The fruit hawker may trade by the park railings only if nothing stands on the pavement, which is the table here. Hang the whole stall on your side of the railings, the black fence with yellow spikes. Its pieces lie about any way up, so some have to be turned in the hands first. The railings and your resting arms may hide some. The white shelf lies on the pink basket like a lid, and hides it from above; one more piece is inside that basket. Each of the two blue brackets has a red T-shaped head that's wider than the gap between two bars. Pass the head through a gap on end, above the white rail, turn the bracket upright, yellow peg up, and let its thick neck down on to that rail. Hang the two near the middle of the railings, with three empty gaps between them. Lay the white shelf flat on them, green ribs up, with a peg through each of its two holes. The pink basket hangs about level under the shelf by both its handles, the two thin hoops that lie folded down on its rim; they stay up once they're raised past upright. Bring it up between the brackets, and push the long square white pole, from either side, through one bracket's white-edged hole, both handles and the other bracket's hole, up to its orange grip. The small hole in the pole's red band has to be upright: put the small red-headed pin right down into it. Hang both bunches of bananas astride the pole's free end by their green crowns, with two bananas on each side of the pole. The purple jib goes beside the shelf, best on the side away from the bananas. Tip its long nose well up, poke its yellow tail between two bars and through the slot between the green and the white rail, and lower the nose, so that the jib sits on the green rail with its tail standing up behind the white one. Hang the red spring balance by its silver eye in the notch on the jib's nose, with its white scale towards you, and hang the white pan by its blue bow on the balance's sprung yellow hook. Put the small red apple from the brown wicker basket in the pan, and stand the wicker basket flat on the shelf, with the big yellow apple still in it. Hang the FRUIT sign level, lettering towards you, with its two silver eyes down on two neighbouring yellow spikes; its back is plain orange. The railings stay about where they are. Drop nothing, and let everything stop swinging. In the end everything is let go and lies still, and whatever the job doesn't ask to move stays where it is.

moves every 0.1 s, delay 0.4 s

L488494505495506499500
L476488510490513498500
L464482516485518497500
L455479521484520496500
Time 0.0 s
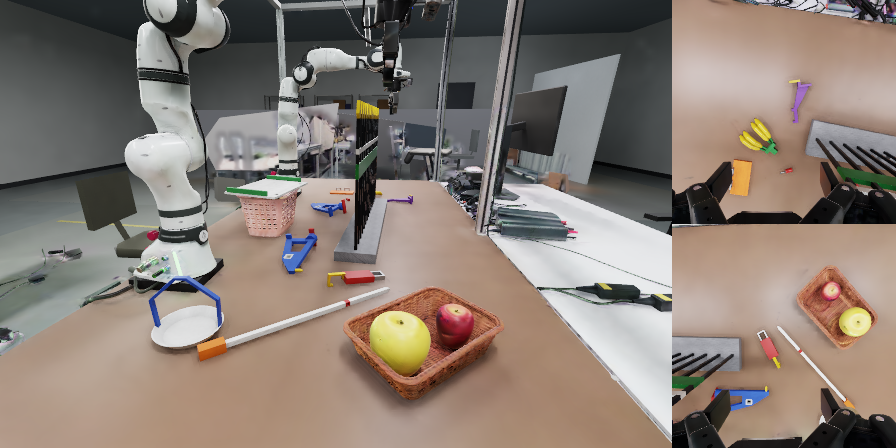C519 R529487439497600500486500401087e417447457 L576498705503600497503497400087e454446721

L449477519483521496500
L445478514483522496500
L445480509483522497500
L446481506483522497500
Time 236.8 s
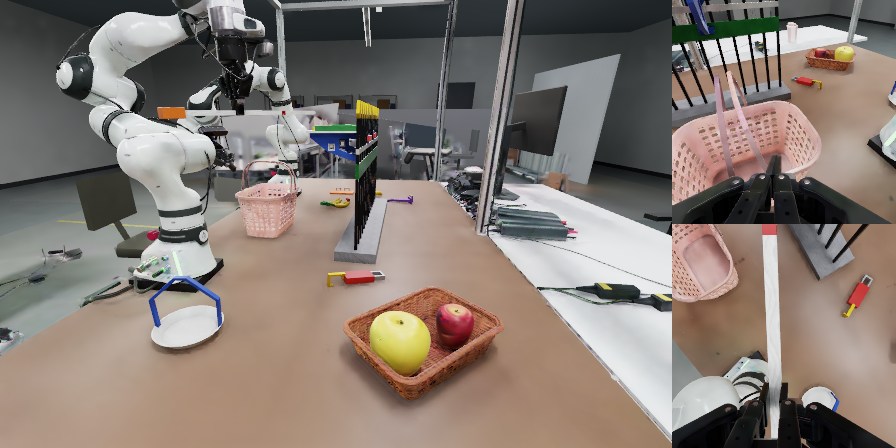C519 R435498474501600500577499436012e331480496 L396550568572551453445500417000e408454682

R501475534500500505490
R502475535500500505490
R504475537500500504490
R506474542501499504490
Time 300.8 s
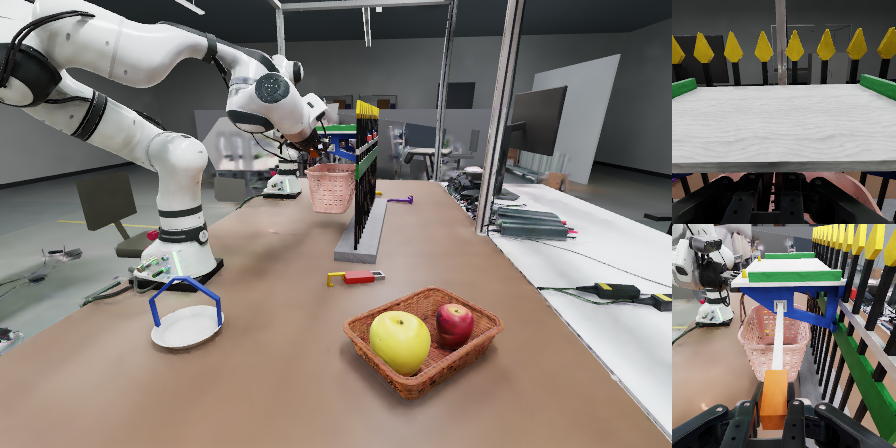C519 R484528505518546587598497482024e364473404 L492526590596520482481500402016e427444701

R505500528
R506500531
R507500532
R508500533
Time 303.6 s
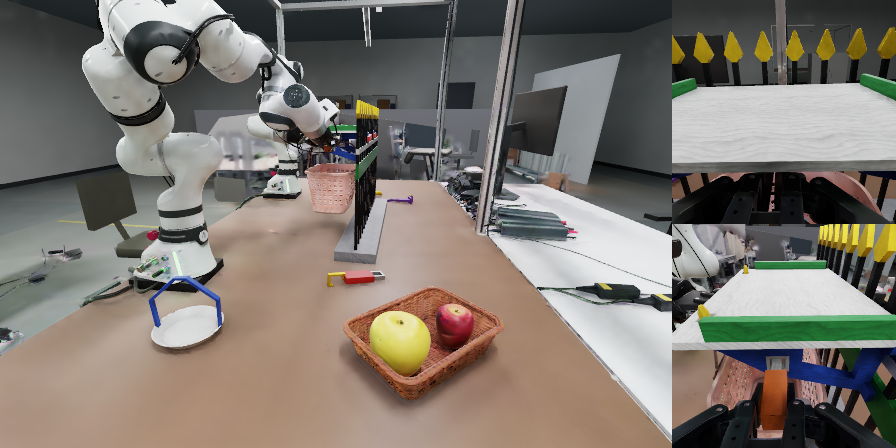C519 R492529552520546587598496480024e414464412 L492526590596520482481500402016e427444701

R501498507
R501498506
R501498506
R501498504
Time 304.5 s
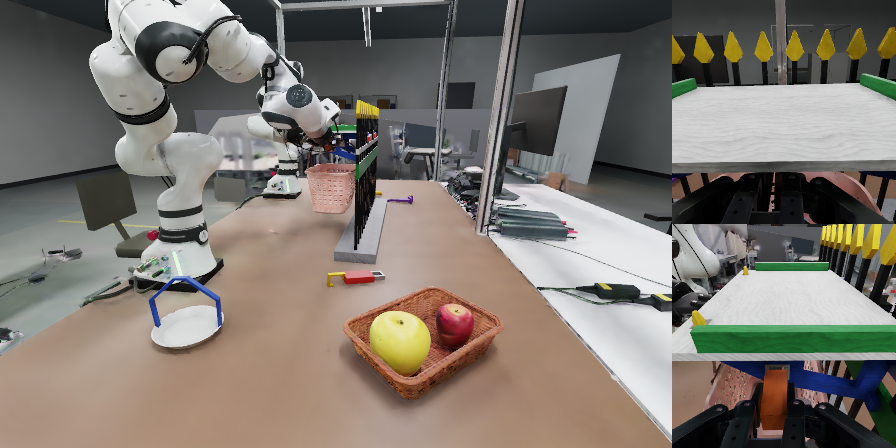C519 R493528555519546587598495481024e417463414 L492526590596520482481500402016e427444701

L506503499
L509505499
L512506498
L512508498
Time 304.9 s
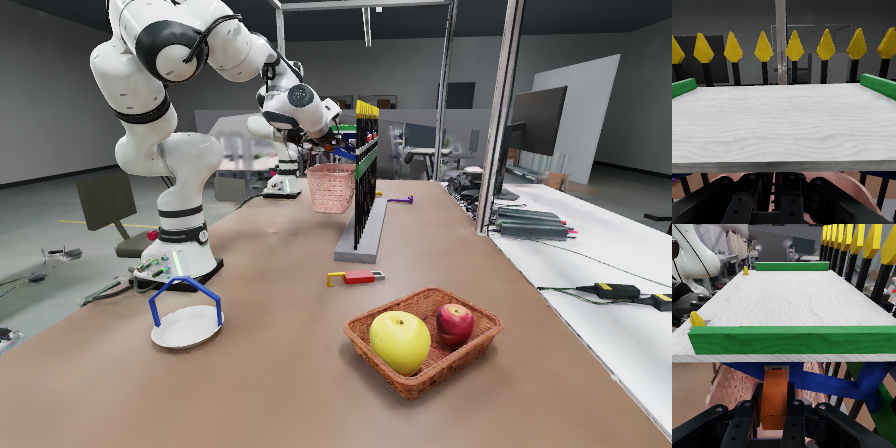C519 R493528555519546587598496481024e417463414 L492526590596520482481500402016e427444701

L510510497
L508509496
L506507495
R499499499500500500527 L505505494500502499534
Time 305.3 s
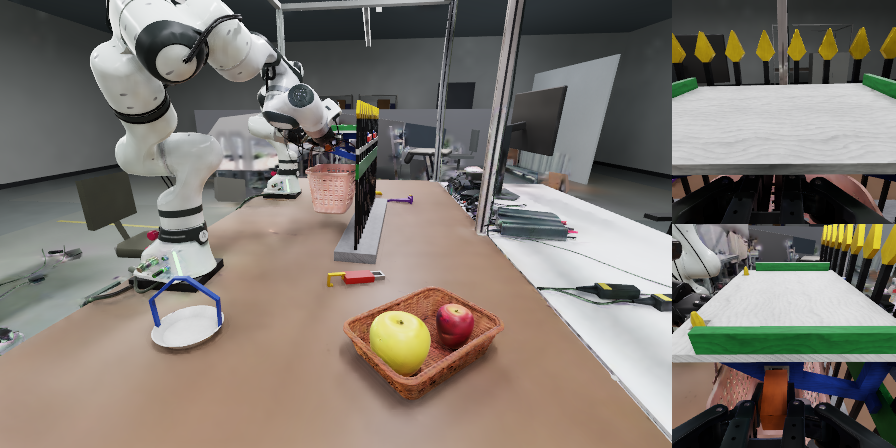C519 R493528555518546587598496481024e417463414 L493526590596521482482500402016e427444701

R499499499500500500527 L505504495500502499534
R500499499500500500527 L505504496500501500534
R503500497500502500518 L503505498500500500525
R505502495500502500509 L502505499500500501515
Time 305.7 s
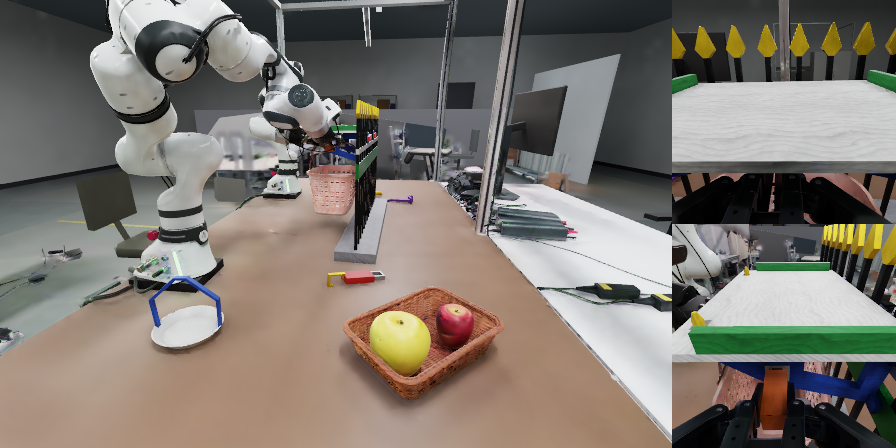C519 R493528555518546587598496482024e417463414 L494527591596521483482500402016e427444700

R505502495 L500504498500500501506
R504502496 L499503498
R503502498
R501502499
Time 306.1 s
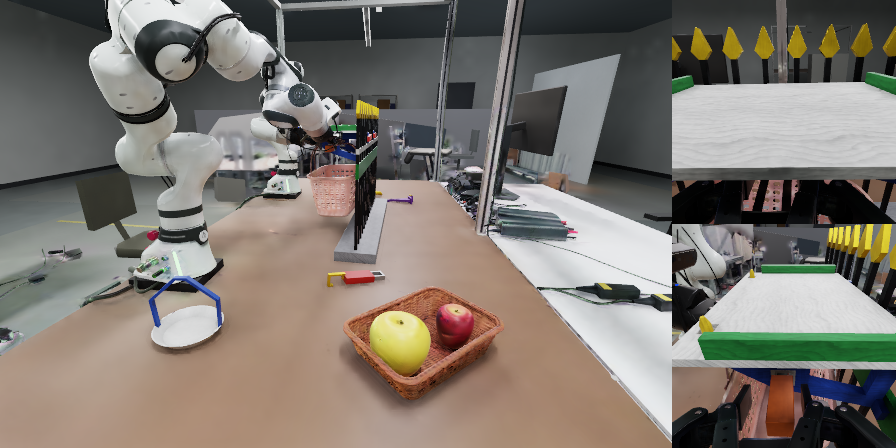C519 R492527556517546587599496483051e417463414 L495527590596520481481500402050e428445700

R501502500
hold
hold
hold
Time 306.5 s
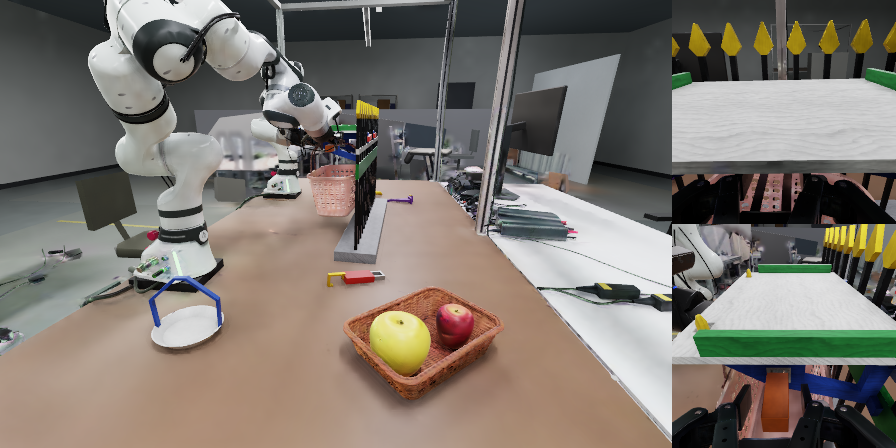C519 R493528555517546587598496483051e416463414 L495528590596521481481500402050e428445699

R498498496 L492499502
R497495490 L484497503
R494490480 L470494507
R491486473 L460492510
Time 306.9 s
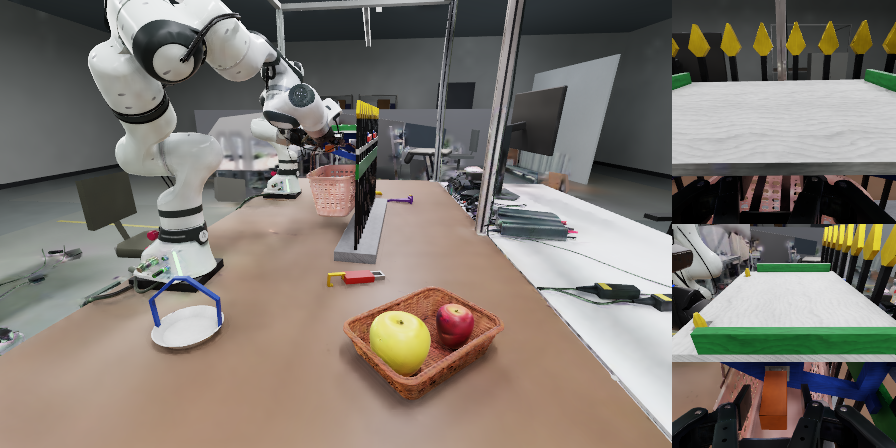C519 R493528555518546587598496482051e416463414 L495528589596520481481499402050e428445699

R488486471 L458488514
R488491478 L468488515
R487494482 L474488517
R486495486499498502500 L480489519502498499500
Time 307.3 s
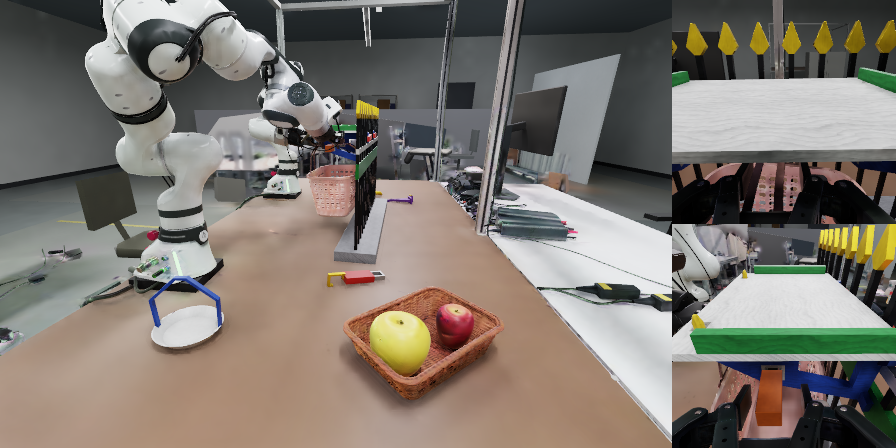C519 R494526552519545587598495481051e414463413 L491528588596521480480499402050e427445699

R486496487499498502500 L481489520502497499500
R487496488499498503500 L482490520502498499500
R488498489499499503500 L484491519503498499500
R489498490498499503500 L486491519503498499500
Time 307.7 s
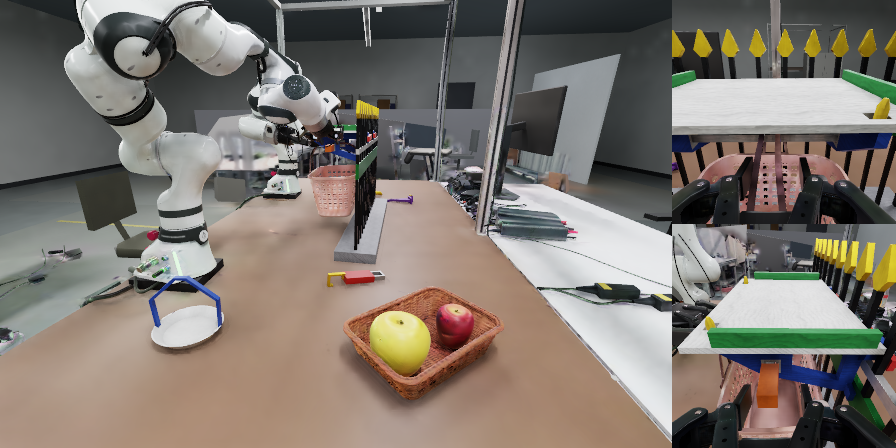C519 R493522545520544587598494480051e403462409 L481527588595521479479498402050e425444700

R489499491498498503500 L488492519503498499500
R489499492498498503500 L488492519503498499500
R489500492499498503500 L488492519503498499500
R490501494499499503500 L490492519503498499500
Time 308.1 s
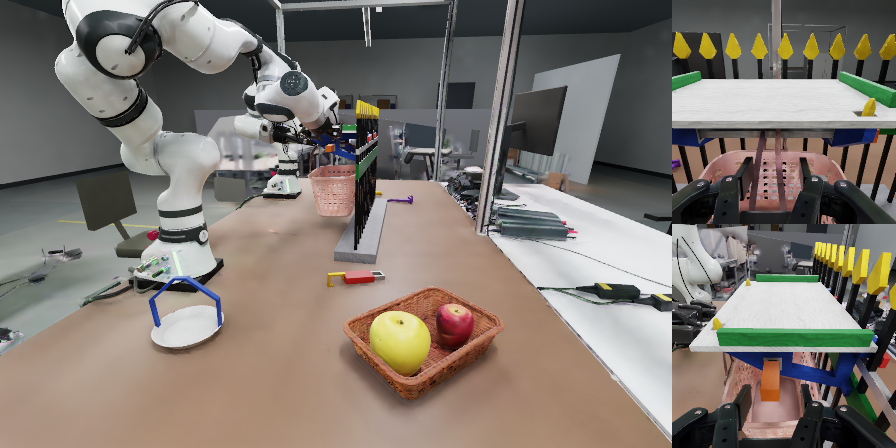C519 R493520542521544587598494480051e399463408 L477526589595521479479497402050e424444701

R490502496499499502500 L493492518503498498500
R490503498498498502500 L496493518503498498500
R490503498498498502500 L497494517503498499500
R491504499498498503500 L497494517503498499500
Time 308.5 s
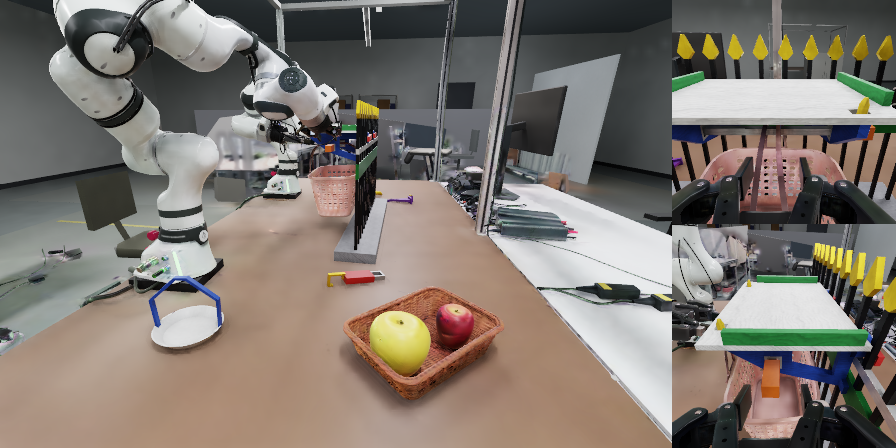C519 R492519539520544587598494480051e396463408 L474525590595521479479497402050e424444702

R491504498498499503500 L497494517503498499500
R493504498 L497494515
R496503499 L498496510
R498502500 L499498506
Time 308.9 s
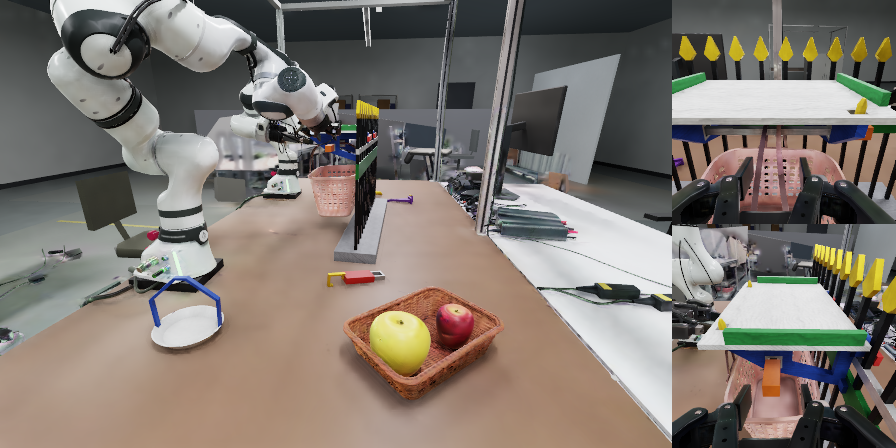C519 R491518539520544587598494481051e394463407 L473525590596521480480498402050e423444702

L501499502
hold
R502501500 L501501498
R502501500 L501501498
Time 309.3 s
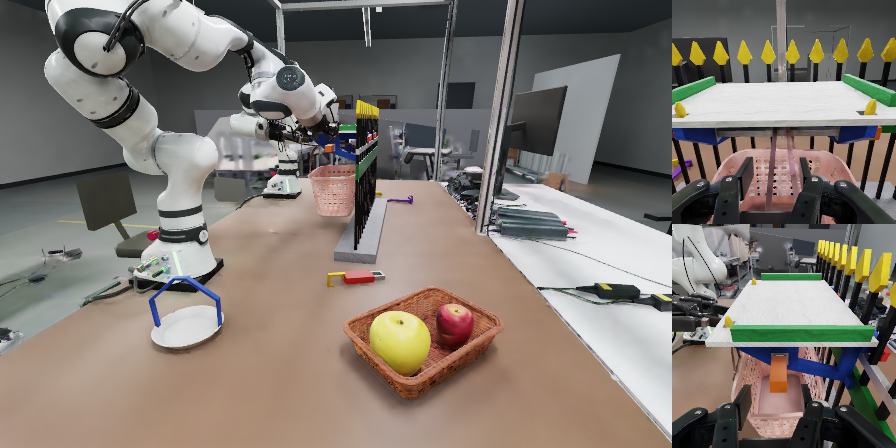C519 R489519538519546587598495482051e393463408 L472523594596521481481500402050e423443705

L501501498
L501501498
L501501498
L501501498
R502499500 L501501498
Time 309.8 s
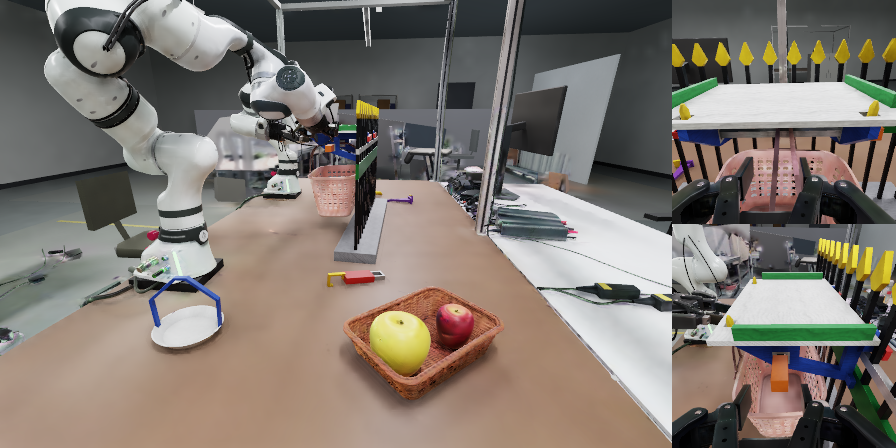C519 R489519539518546587598496482051e392462408 L472523594596521481481500402050e423443705

R502499500 L501501498
R502499500 L490507505502495506500
R502499500 L480513512504489511500
R502499500 L471516516505485516500
L465515515505483517500
L463516514504483518500
L464518514503482518500
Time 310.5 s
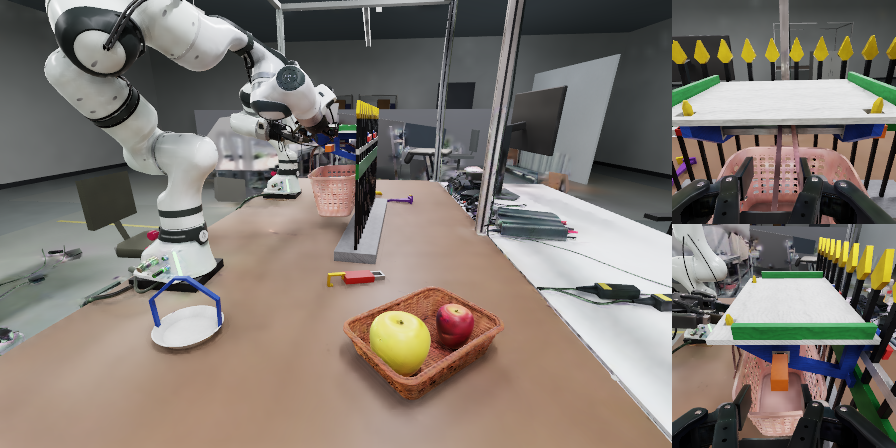C519 R489520539518546587598496482051e392462408 L472524596596524484484501401050e423443705

L465519514502481517500
L466519513502481517500
L467519513500481517500
L467519513499480517500
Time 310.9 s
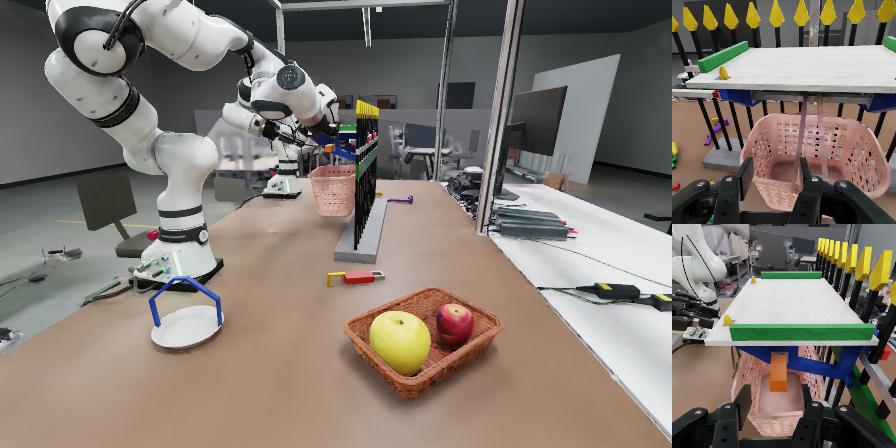C519 R490519538519546587598495481051e392462408 L461530604590544504503503400050e422444704

L469519513497479516500
L471519513496478515500
L474520513494478515500
L476520513493477514500
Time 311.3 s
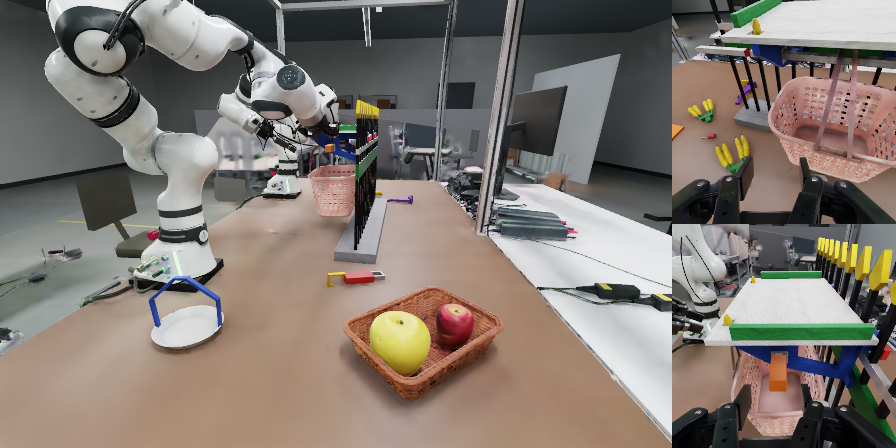C519 R490519538519546587598495481051e392462408 L452536609579558519519507402050e421444701

L478520513492477513500
L479520512490477513500
L481521511489477512500
L483521513488476512500
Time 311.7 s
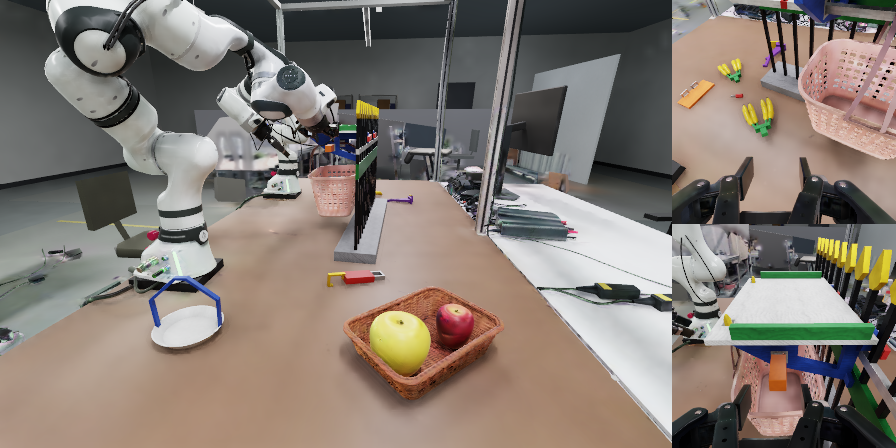C519 R490520538519546587598495481051e392462408 L441543616560573533539510408050e422445700

L487522516487476511500
L489522519486476510500
L493522521485475508484
L496522523485475507484
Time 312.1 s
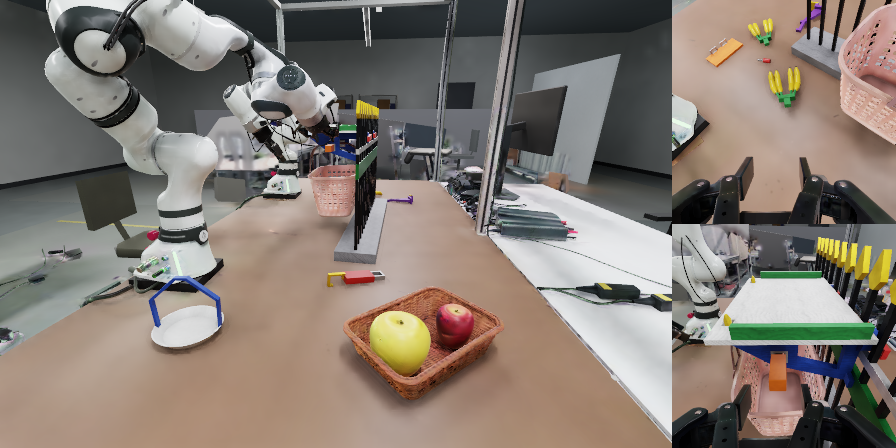C519 R490520538519546587598496481051e393462408 L434549620541582540558511419050e423444701

L500522525485475506487
L503523526485475505500
L508523527485475504500
L512524528485474504500
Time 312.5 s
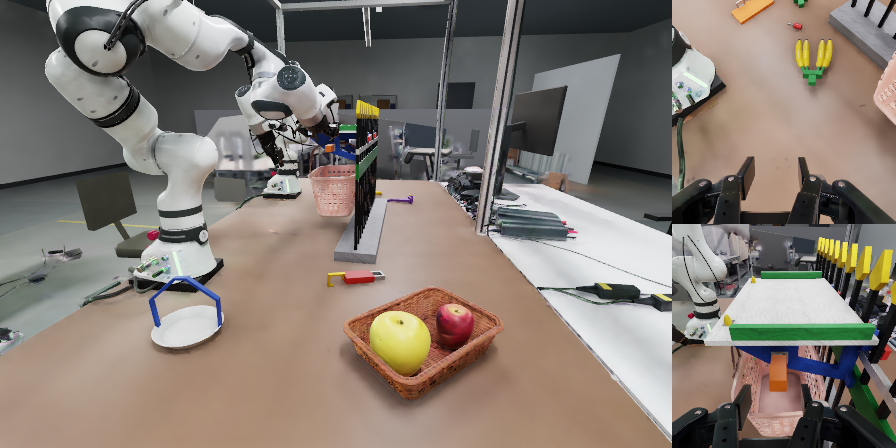C519 R490519539519546587598496481051e393462408 L431556624522590538574509434037e425443706

L518524531485474503500e495498550
L523524533485474502500e491499551
L529523534486475500500
L532521534487477499500
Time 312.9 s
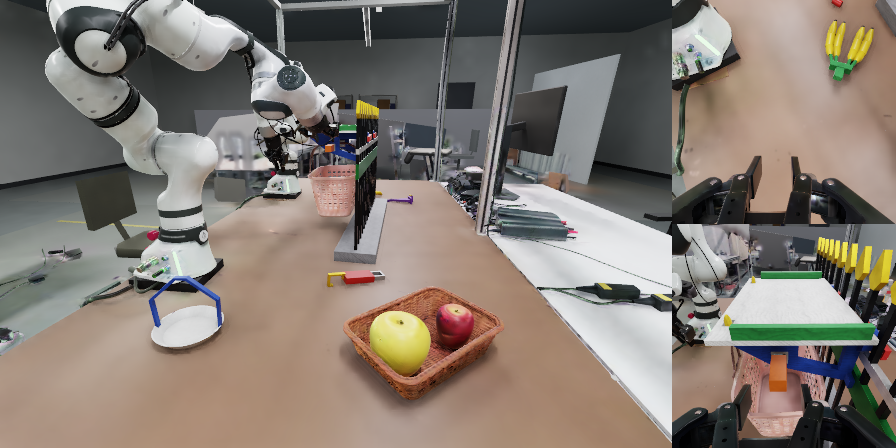C519 R490519539519546587598496481051e393462408 L432563630509595531588507452033e426442715

L528518529489480498500
L528516528490483498500e483503534
L530515527490484498500e480504528
L534515527491484498500
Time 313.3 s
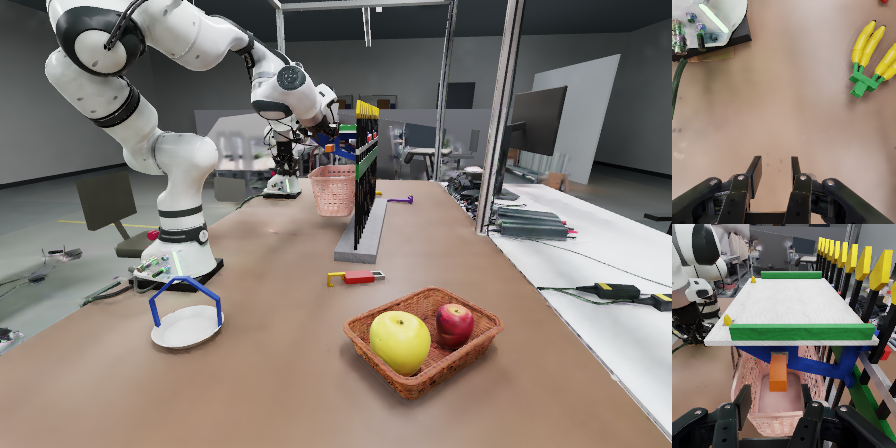C519 R490519539519546587598495481051e393462408 L441570639500598522596506474033e425441724

L537515528492486498500
L538514528493488498500
L539514527493490498500e483503510
L528509520494493497500e482502506
